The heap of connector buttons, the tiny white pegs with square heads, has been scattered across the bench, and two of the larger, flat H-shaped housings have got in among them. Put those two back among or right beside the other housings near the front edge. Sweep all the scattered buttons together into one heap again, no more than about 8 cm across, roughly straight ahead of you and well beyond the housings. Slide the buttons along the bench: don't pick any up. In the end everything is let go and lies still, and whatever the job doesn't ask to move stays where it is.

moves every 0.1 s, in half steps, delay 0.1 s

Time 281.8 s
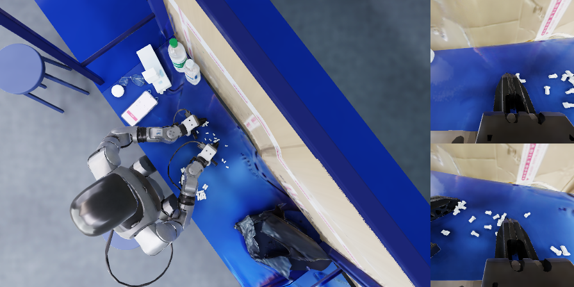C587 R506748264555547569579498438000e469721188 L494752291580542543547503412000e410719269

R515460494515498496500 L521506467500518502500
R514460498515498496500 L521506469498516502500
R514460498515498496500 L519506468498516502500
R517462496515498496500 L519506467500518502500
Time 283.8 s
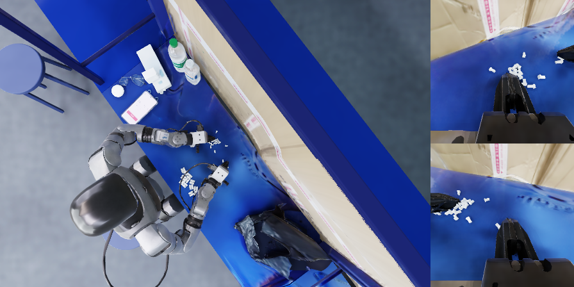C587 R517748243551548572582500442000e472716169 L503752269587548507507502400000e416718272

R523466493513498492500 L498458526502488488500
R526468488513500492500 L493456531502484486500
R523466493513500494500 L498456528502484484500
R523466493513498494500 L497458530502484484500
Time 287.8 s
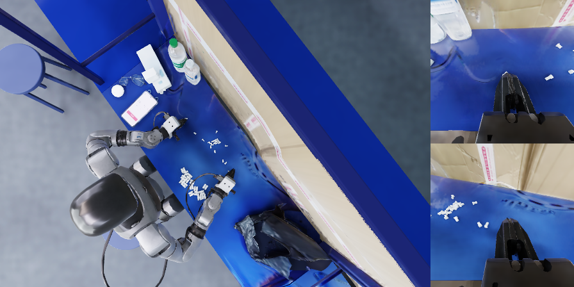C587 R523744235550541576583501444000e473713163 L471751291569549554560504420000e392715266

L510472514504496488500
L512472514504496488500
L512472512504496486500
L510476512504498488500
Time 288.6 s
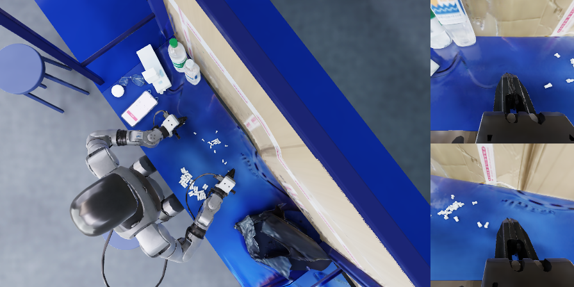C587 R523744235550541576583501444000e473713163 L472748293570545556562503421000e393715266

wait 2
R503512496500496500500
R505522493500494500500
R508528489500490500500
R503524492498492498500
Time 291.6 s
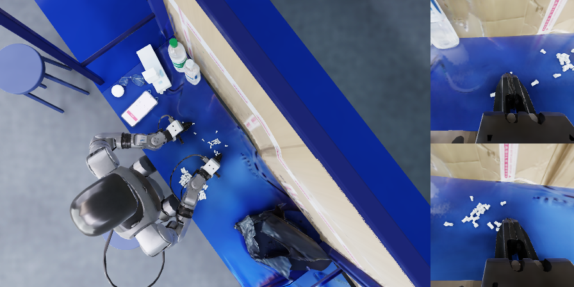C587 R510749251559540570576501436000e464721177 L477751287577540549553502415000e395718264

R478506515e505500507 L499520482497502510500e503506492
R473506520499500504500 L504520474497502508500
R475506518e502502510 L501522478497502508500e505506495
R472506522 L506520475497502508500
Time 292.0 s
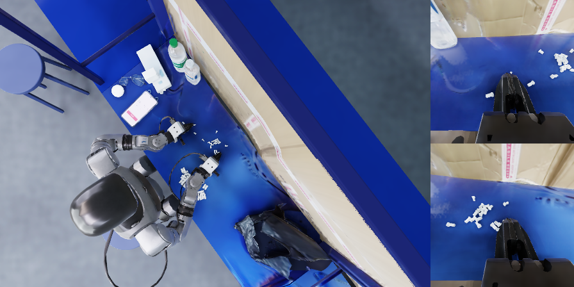C587 R508749254560541569575501434000e466721178 L479751285577540550554502416000e397719262

R477506517e505500509 L501522480497502508500e507506495
R475506516498498502500 L504522476497502508500
R478494513 L506522473497502508500
R483482507 L511520469497502510500
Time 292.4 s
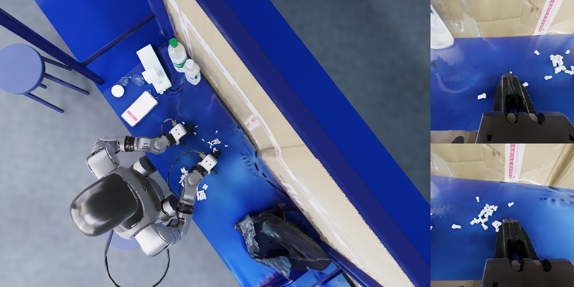C587 R507749255560541568575500434000e467721179 L481751283576540551555502416000e399721261

R485472506 L511520467497502510500
R491464505 L511522467497502510500
R491474505 L506520473497502508500
R497484510502488502500 L508522471497502508500
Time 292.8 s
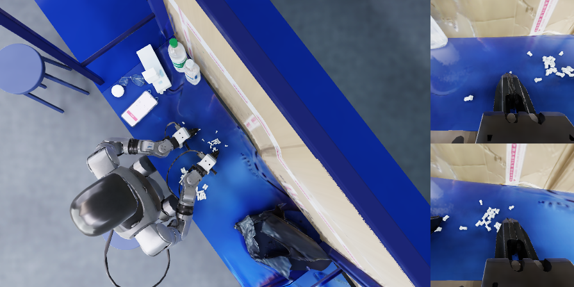C587 R507745255560542568575500434000e468721179 L484751280575541551556502417000e402722259

R504492511502480500500 L511522467499502508500
R508492515502472500500 L516520464499502508500
R504494513502476502500 L511520467498504510500
R504496513501476504500 L513522466497504510500
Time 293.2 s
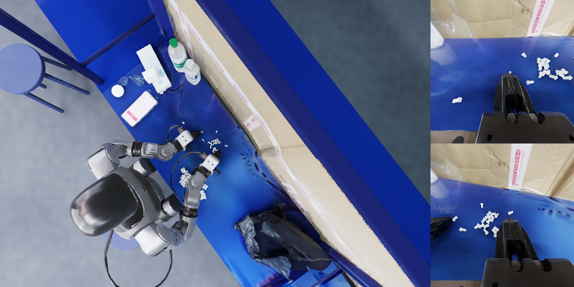C587 R509743256552541574582499443000e472719177 L487751277575540553557502418000e405724257

R504498513501474504500 L516522464497502508500
R508500513502472502500 L518522460497502508500
R506500513502478502500 L511522465499504508500
R508500511502478502500 L511522465498504510500
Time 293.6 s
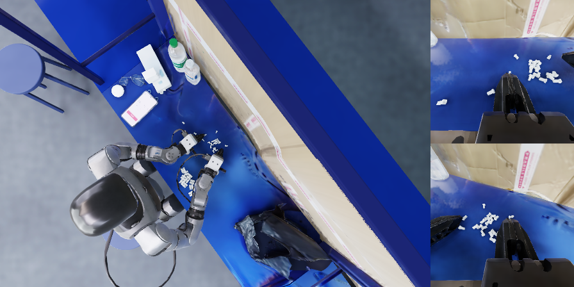C587 R511743258540542581590500456000e477716176 L491751274574541554559502419000e410725255

R510500512502476502500 L514520464498504510500
R515502510502472500500 L518522460497504510500
R511500510502478500500 L511522465499504508500
R511502508500478500500 L512522463499504508500
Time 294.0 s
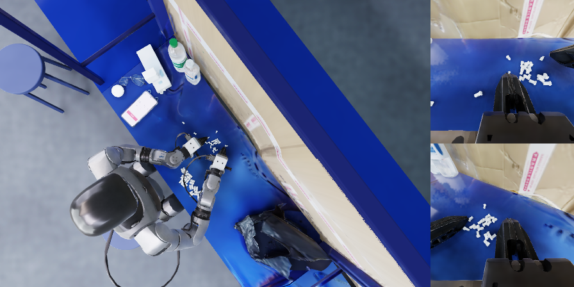C587 R513743259528542586595501469000e482714177 L494751270573541555560502420000e414726253

R511502510500476500500 L514522462499504508500
R515502510500472500500 L518522458497504510500
R511504508500478500500 L512522463498504510500
R511504506500480500500 L502510474498506510500
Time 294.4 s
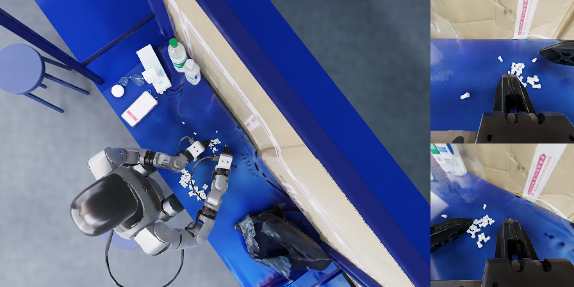C587 R515743261515541590599502483000e486711179 L498751267572541557561502421000e417726250

R511504506500480500500 L495498479499506508500
R513502506500478498500 L493486483497506508500
R513504506498478498500 L494476485495504503500
R507502505498484500500 L498480486496506501500
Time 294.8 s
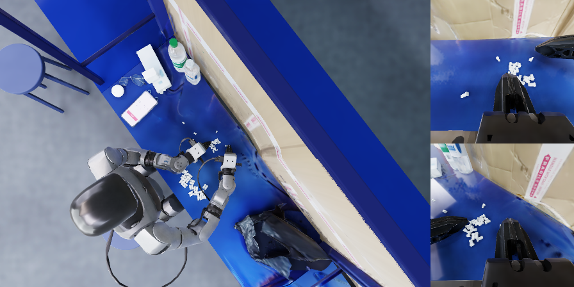C587 R518744262504541591600502495000e489710182 L497749266571543556560504420000e418726250

R503502505500490500500 L507490497498520502500
L515496506498534502500
R499498504 L516496502498530502500
R499498504 L518496499494534499500
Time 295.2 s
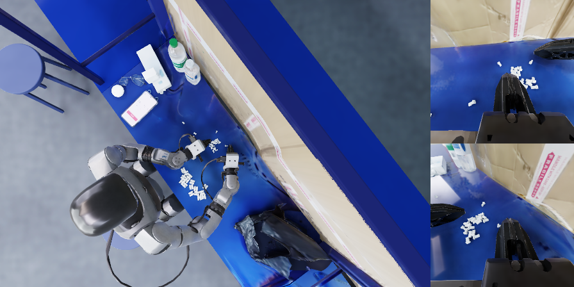C587 R518744262499541591600502500000e490709184 L498747268576543549552506415000e417725255

R499496504 L520498503494538499500
R499498504 L516498504496530499500
L518500501494532501500
L517504507496536501500
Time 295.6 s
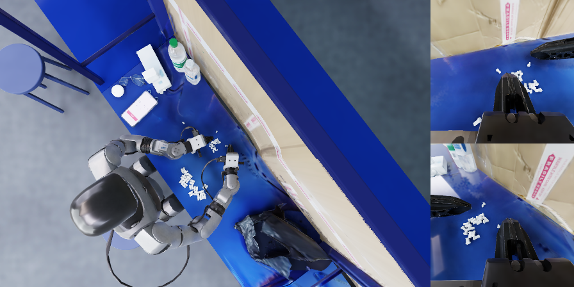C587 R518744262499541591600502501000e490709185 L501746270584543533534504406000e416723263

L513506510498528502500
L513504506496528501500
L517502509496530499500
L514502514498528500500
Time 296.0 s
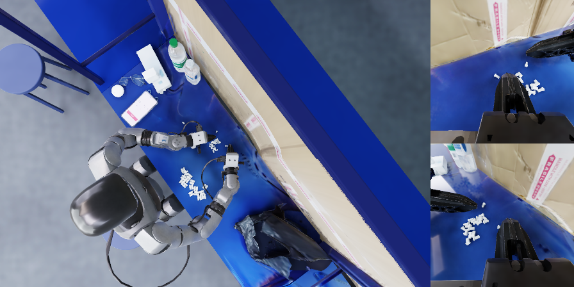C587 R518744262498541591600502501000e490709185 L504747271588544516516504401000e416720269

L512502514496526499500
L512502514496526501500
L514500514496524501500
L510502512496520501500
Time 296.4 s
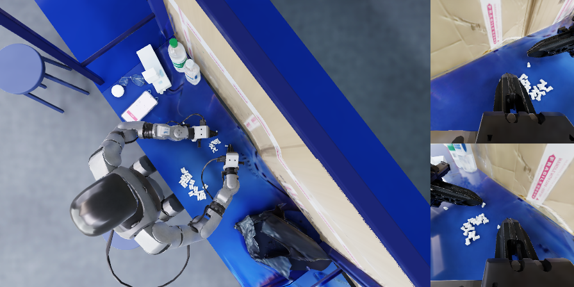C587 R518744262498541591600502501000e490709185 L506747274590544501500503400000e418716274

L509502509498518500500
L508502511498518500500
L508500513500516500500
L508500513500514500500
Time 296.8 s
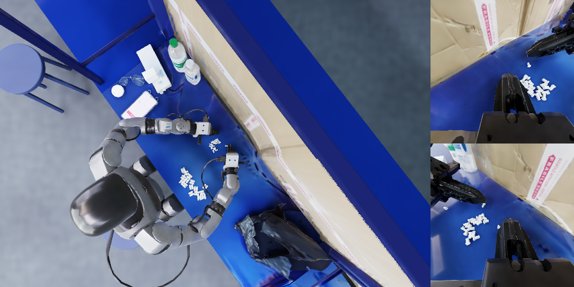C587 R518744262498541591600502501000e490709185 L508747275589544490488501401000e420714276

L506500513500512500500
L506498513500512500500
L506498511500510500500
L506498513500508500500
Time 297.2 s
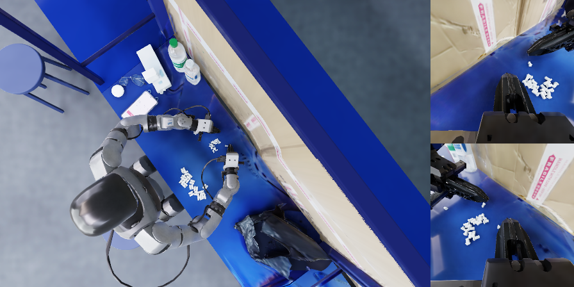C587 R518744262498541591600502501000e490709185 L509748276588544482480501402000e422713277

L506498513500510500500
L508496511500512498500
L508496511500512498500
L508496511500512500500
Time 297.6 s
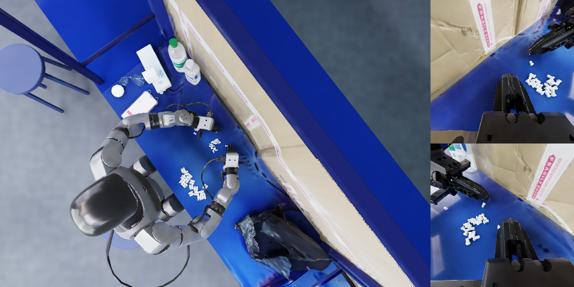C587 R518744262498541591600502501000e490709185 L510748277587544477473502404000e424711278

L508496513500510500500
L508498513500510500500
L506498511498508500500
L505496509
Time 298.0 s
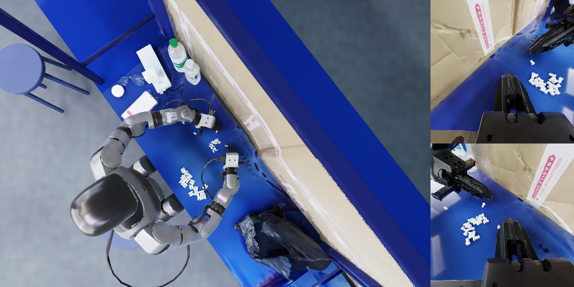C587 R518744262498541591600502501000e490709185 L511748278585544471467501406000e427710278

L503494507
L503492505
L503492505
L503492505
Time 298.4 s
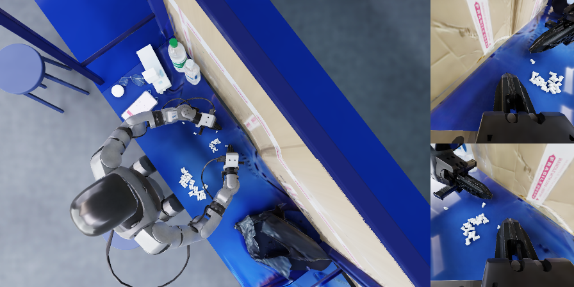C587 R518744262498541591600502501000e490709185 L511748278584544469465501406000e428710278

L503494505
L501496504
L501498504
hold
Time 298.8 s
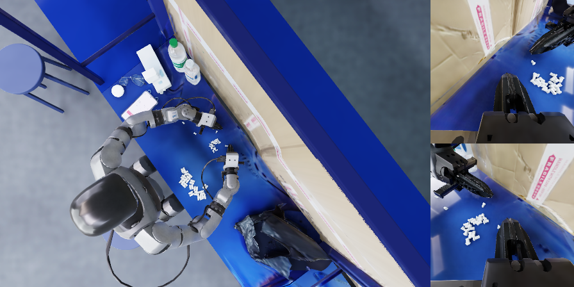C587 R518744262498541591600502501000e490709185 L511748279584544469465501406000e429710279

hold
hold
hold
R498512498500502500500 L496510497
R497524493498504500500 L495522495500504500500
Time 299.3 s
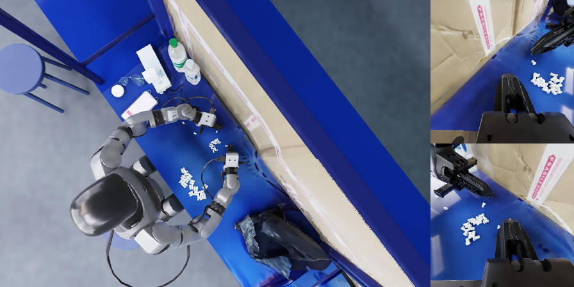C587 R518744263498541591600502501000e490709185 L511748279585544469465501406000e429710278

R497532491 L491532493
R500528490498504500500 L490532497
R499526494 L492526497
R497526495 L493530493
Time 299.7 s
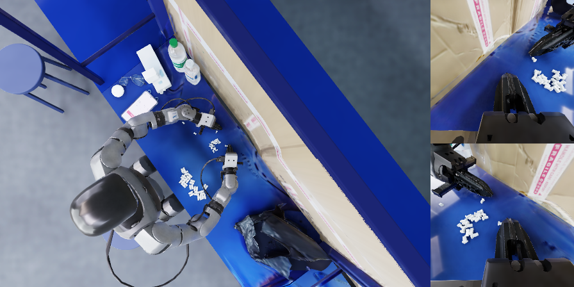C587 R518748262500541591600501499000e489710186 L511751278585542468464501407000e430711277

R484522498 L492524485
R474514500498498500500 L489518476
R464514501496496501500 L487516468501504504500
R465512501495496503500 L487516468501504504500
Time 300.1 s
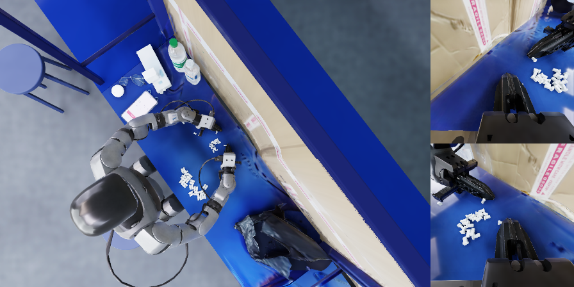C587 R516749263501539592600500499000e487711186 L511752276585541468464502407000e430712276

R465512501495492503500 L487516468
R464512499496488501500 L485516465
R464514499496486501500 L485514463501502506500
R474502496496490501500 L487514468501502506500
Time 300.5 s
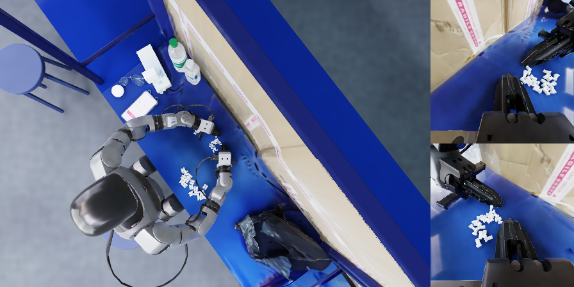C587 R511749264496540592600500504000e487712185 L510752271585541468464502407000e427713276

R489490494495496503500 L488516472501502506500
R495478495 L487516478
R499470496 L487516480
R500472498 L487516480
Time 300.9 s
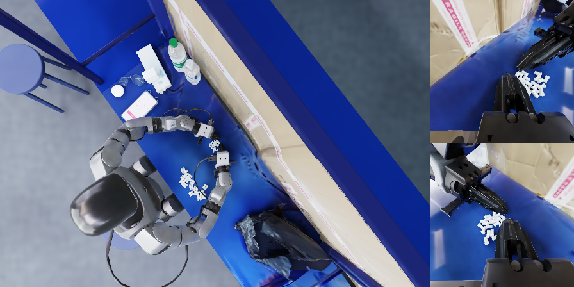C587 R508747264492542590600500508000e488711183 L509752267585541467463502407000e425714275

R503482492502508502500 L490504488
R504492486502514502500 L491492495
R507494483502516502500 L492482499
R508494485502518502500 L496472499
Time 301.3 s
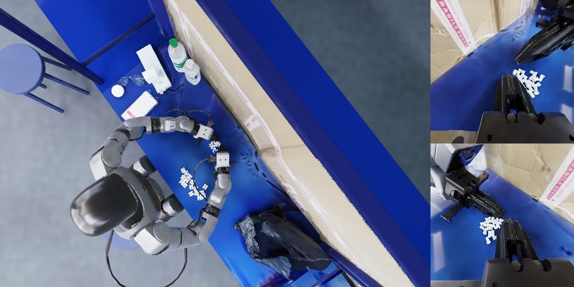C587 R509744262496542591600500504000e488710180 L508751266584544467462502407000e424713276

R508494487500516502500 L500472500
R507496483500518502500 L491478507498492500500
R509498479500520502500e479512479 L482484511498484498500
R510498477502524502500e475514478 L473488516498478498500
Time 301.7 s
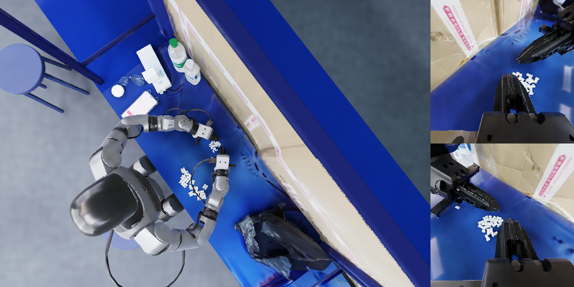C587 R510743260505542591600501494000e486711177 L507748267584544469464502407000e422712278

R511496481502520500500 L478492511500480500500
R511496481500520498500 L478492513500480500500e465512489
R512500477500520500500 L474496514500478500500e464514484
R510502475500522500500 L471498520502474498500
